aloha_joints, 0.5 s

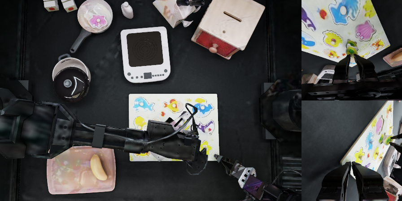R joints 66 12 50 -62 56 60, -153 -228 24, 39 63 -67, 36 57 74, 0. L joints -9 51 -42 5 93 37, -57 -49 46, 13 20 -97, -71 70 5, 9. Camera -12 3 677, 7 -2 -100, 1 -100 2
[-0.149, 0.890, -0.726, 0.091, 1.616, 0.651, 0.17, 1.153, 0.204, 0.879, -1.077, 0.985, 1.041, 0.00]

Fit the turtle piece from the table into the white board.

[-0.156, 0.919, -0.748, 0.095, 1.626, 0.654, 0.00, 1.145, 0.216, 0.885, -1.054, 0.966, 1.031, 0.00]
